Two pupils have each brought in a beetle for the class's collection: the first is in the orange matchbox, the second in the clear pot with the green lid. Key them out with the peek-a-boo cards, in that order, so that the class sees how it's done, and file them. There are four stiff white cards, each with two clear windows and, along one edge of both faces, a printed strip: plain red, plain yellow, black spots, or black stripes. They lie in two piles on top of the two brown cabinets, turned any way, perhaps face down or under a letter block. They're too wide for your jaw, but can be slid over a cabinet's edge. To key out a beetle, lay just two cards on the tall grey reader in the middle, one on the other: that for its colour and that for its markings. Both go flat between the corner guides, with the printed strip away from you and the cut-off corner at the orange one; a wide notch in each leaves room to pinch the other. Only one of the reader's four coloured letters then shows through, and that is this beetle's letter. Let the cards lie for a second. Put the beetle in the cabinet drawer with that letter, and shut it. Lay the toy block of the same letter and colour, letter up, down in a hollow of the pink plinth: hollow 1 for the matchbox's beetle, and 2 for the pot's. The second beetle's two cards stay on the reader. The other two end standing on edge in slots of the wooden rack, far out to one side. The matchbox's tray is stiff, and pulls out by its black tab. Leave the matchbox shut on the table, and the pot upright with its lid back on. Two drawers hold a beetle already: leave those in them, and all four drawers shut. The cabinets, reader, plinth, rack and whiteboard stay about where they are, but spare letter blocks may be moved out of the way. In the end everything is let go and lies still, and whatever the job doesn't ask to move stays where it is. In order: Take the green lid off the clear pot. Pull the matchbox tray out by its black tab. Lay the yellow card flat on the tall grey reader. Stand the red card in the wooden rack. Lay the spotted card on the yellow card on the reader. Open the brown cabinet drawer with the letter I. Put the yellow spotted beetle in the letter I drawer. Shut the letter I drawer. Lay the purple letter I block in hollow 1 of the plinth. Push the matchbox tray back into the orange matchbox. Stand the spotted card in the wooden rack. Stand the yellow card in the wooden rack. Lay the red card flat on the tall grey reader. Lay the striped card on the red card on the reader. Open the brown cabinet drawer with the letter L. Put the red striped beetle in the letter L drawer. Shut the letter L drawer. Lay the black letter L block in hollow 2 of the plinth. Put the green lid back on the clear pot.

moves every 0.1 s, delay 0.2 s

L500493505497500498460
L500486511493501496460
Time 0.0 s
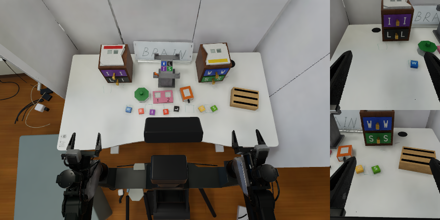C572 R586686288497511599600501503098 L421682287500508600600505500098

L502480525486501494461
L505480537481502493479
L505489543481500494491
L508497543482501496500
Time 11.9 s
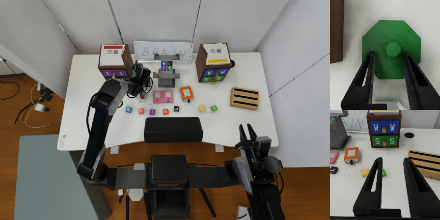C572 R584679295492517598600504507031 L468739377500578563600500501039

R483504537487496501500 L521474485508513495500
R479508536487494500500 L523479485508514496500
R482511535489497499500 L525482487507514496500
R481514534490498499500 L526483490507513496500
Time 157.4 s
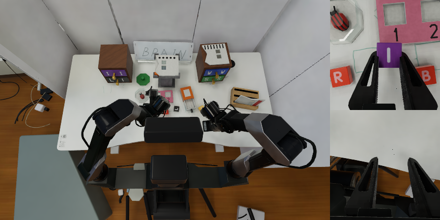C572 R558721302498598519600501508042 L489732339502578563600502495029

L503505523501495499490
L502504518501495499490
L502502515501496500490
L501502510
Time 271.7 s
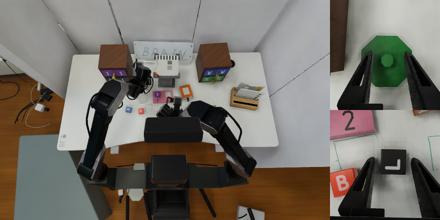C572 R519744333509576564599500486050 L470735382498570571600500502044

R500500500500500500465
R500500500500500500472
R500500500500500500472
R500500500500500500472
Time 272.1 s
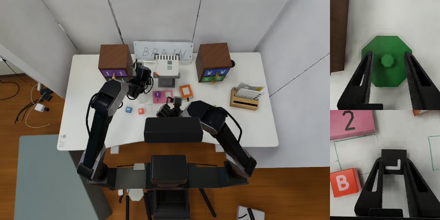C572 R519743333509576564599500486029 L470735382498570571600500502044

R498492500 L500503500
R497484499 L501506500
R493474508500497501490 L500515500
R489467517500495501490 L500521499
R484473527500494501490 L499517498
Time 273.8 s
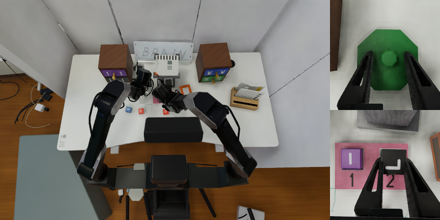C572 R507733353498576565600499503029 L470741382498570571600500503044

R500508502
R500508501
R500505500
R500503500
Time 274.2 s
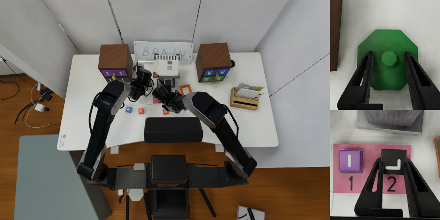C572 R507736354498576565600500504029 L470741382498570571600500503044

R500501500
hold
L500500500499501500460
L500500500499501500460
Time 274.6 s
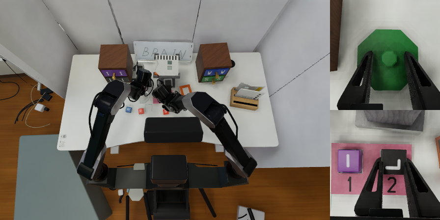C572 R507737354498576565600500504029 L470741382498570571600500503044

L500500500500500500471
L501500499500500500483
L501500499500500500483
L501500500500501500483
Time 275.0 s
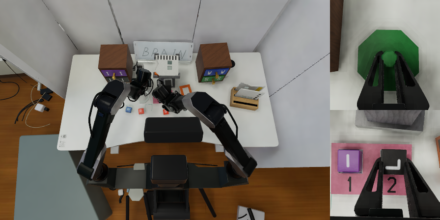C572 R507737354498576565600500504029 L469741382498570571600500503018

R499501499500499499490 L501493500
R498503498499499497490 L501486500500499500490
R498503498499500497490 L501483501
R498503499 L502481503
R499503500 L502483503
R500502501 L502486502
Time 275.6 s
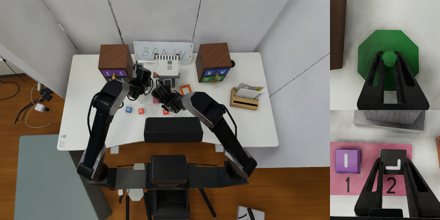C572 R507738354499577564600497505029 L469738381497572570600501503018

R500502501 L502487502
R500502500 L502487502
R500503500 L502490502
R500505500 L502493502
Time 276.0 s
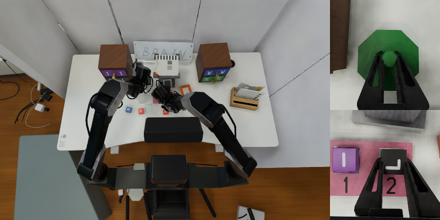C572 R507739354500577564600497505029 L469735381497571570600501503018

R500504499 L502496501
R501502499 L502497501
L502497501
L501498501
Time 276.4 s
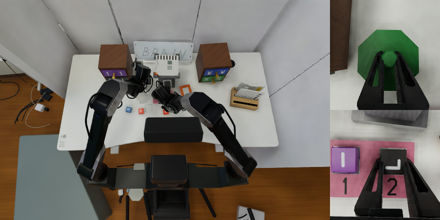C572 R507740354499577564600497505029 L469733382497571570600501503018

hold
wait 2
R500500500500500500518
R500500500500500500518
R500501500500500500515
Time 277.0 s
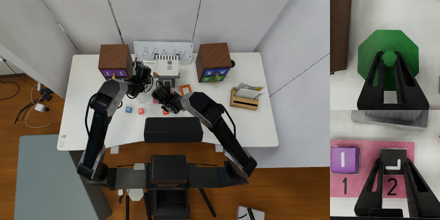C572 R507740354499577564600497505030 L470733382498571571600500503018

hold
hold
hold
hold
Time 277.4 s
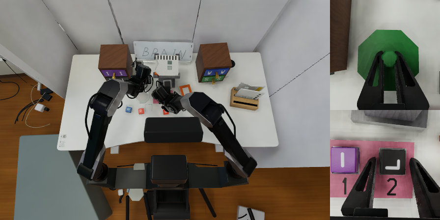C572 R507740354500577564600497505046 L470733382498571571600500503018

R499486499 L499495490499502499490
R498473497 L498490481497504499490
R508470497 L497483472496504499490
R520472498502500502500 L498478469497504499490
R523481496 L499480472497504499490
R526485494 L501483471497502500490
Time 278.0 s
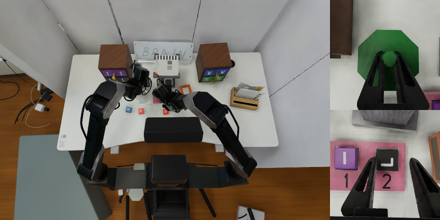C572 R510734353500577564600496505046 L468730374500574568600500500018

R526486491 L502485468498500502490
R524487490 L504489469498500503490
R513490495 L503495474499499504490
R503493499 L500500479500497505490
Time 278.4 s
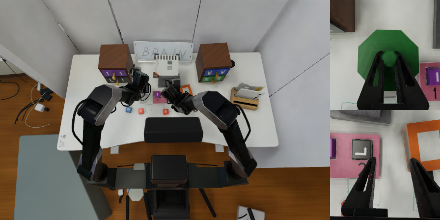C572 R521730349500577563600495505046 L469724361500577564600501498018

R499496501 L500504481500497504490
L500505484500497504490
L500504489500498503490
L500506494
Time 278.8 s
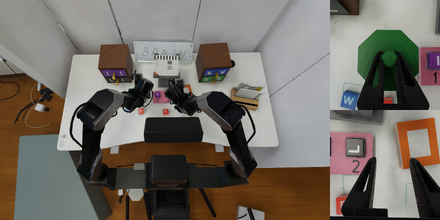C572 R522728349500577564600496505046 L469724354492576565600507504018

L498508497
L497510498
L496511498
L496512498498499501490
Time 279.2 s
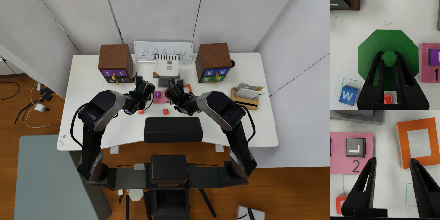C572 R522728349500577564600496505046 L469725353491575565600507505018

L497509498
L498506499
L498504499
L498502500
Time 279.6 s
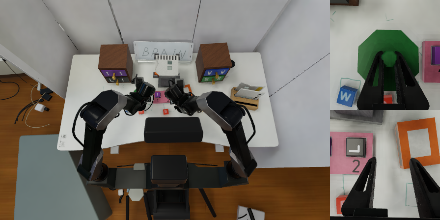C572 R522728349500577564600496505046 L469728353491576564600508505018

L498502500
L498502500
L499502500
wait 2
L499505500
L500509500501500501490
L500512499
L500514498
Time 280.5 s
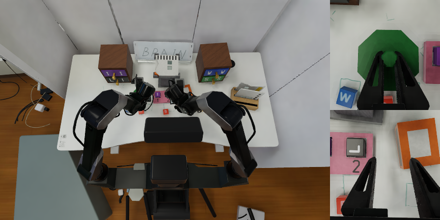C572 R522728349500577564600496505046 L469729353490575565600508506018

L500509498
L502504501
L505502503
L505500504
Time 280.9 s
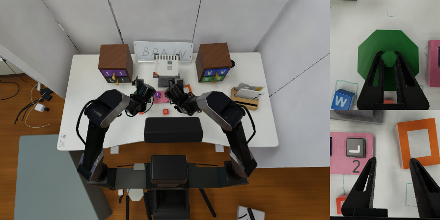C572 R522728349500577564600496505046 L469733353490576565599509506018

L502502501503501498490
L500503499506501495490
L499506496505501495490
L498507496504501496490
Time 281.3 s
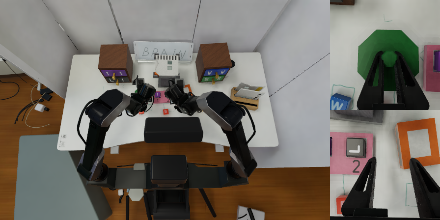C572 R522728349500577564600496505046 L470732354492573568600506506018

L498505497503501498490
L499503497
L500502498
L500502498
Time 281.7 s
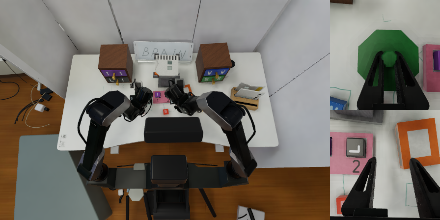C572 R522728349500577564600496505046 L469734354496569572600499506018

L500502498
L500502498
L500502499
hold
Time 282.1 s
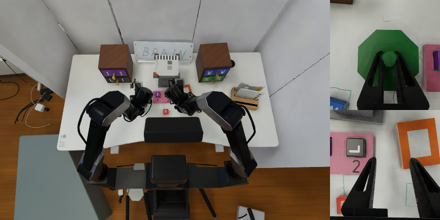C572 R522728349500577564600496505046 L469734354496569572600500506018

hold
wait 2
L500501499499500500533
L500501499499500500533
L500501500500500500526
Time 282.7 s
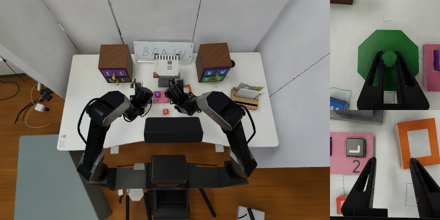C572 R522728349500577564600496505046 L469734354496569572600500506021

L500500500500500500508
L499501500
L499501499
hold
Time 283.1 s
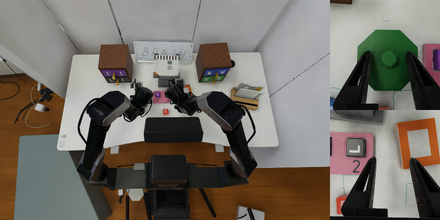C572 R522728349500577564600496505046 L470734354496569572600500505050

hold
L500492500
L500484500500499500500
L496470502501500499500
L494458506503502497500
L483449506504504496500
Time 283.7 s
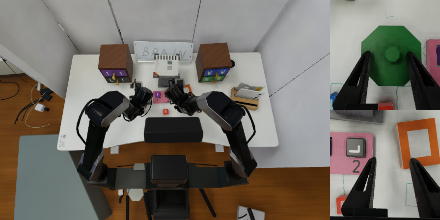C572 R522728349500577564600496505046 L468732352494572569600503505050

L472447503504504496500
L464447498504504497500
L464446495505505497500
L465446490506505497500
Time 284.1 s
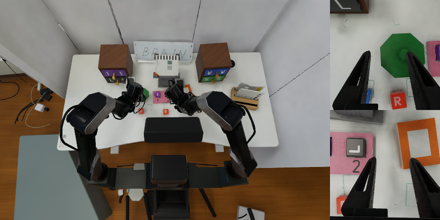C572 R522728349500577564600496505046 L459718351502573569600501496050

L465447487507505497500
L467449481509505497500
L467451477510505498500
L472457476509505499500
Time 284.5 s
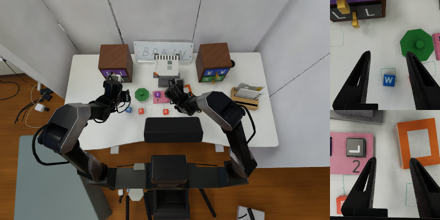C572 R522728349500577564600496505046 L448705346509571570599500487050

L476461478509504499500
L487473488507501499500
L494483497505499499500
L499492501503500499500
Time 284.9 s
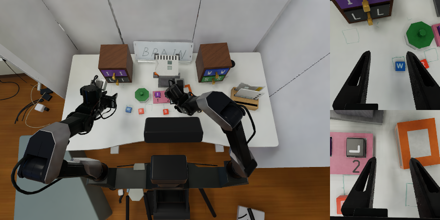C572 R522728349500577564600496505046 L439693337516566573598500479050

L499494501
L500495501
L500494502
L500495502
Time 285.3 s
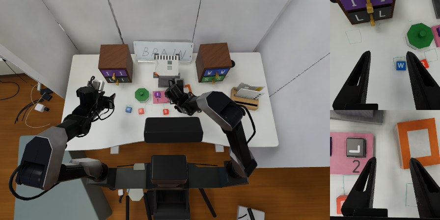C572 R522728349500577564600496505046 L438692336516565574598500479050

L500497501
L500497501
hold
hold
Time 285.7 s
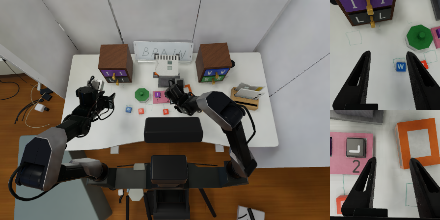C572 R522728349500577564600496505046 L438691336516564575598500479050

hold
hold
R509493502500500501540
R517486504500499502540
R530474505501499502535
